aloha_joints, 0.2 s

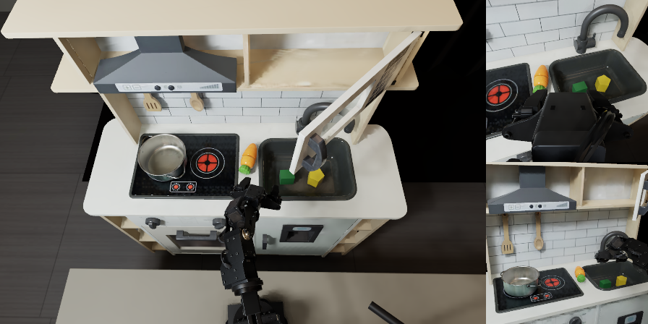R joints 9 -39 38 -35 46 44, 249 -28 139, 76 -30 -57, -36 -93 1, 47. Camera 0 -1 736, 46 1 -89, -6 -100 -4
[0.153, -0.685, 0.664, -0.616, 0.799, 0.769, 0.90]

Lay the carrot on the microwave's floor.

[0.224, -0.584, 0.718, -0.737, 0.721, 0.943, 0.92]
